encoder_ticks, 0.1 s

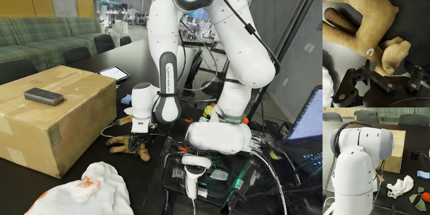R joints 6 40 7 -148 -18 182 -121, 324 136 21, -13 7 -99, -50 -87 1, 88. Camera 162 653 629, 18 -83 -53, -95 -29 14
2116,2506,2127,364,1844,4116,671,88

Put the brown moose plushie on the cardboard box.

2122,2510,2124,363,1849,4131,680,88
